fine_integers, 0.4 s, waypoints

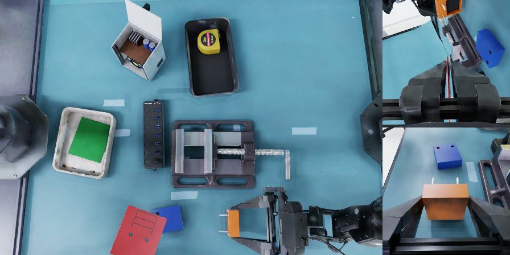R -199 -75 60, 1 92 -39, 100 0 1, 54. L -275 125 114, 57 -78 -26, 4 35 -94, 3. Camera -152 4 806, 22 3 -98, 0 -100 -3
-19850,-7492,6003,-14964,-15053,-10042,5381,-27546,12469,11448,-4182,21119,-14894,261

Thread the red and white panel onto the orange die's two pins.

-19965,-7323,5225,-15038,-15043,-9974,4036,-22383,11721,14569,-5615,25014,-6766,0
